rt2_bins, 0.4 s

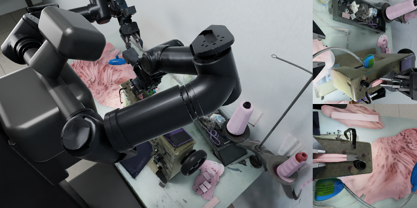R 285 32 288, 2 41 -91, 100 -5 0, 15. L 423 241 315, -14 -73 -67, -98 18 0, 37. Camera -43 -500 1012, 38 48 -79, 78 -62 0

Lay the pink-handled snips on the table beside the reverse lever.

0 128 127 140 128 128 128 255 128 128 128 128 128 128 164
